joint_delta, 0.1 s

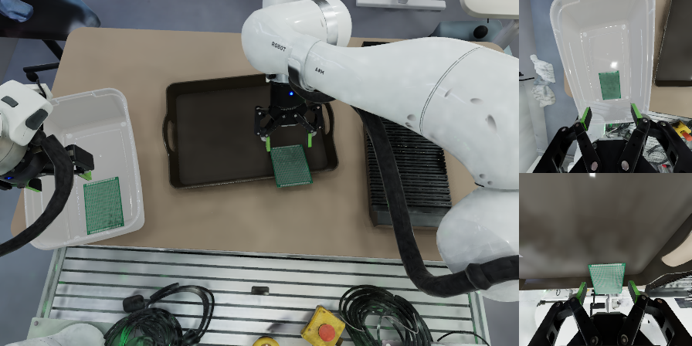R joints 23 43 13 -72 5 84 27, 473 -48 43, -56 -9 -83, 17 -99 0, 83. L joints -6 -45 -3 -156 0 116 -25, 328 364 169, 7 2 -100, 31 -95 0, 83. Camera 154 4 741, 34 1 -94, 6 -100 0

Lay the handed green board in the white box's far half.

R499492502470499521496500
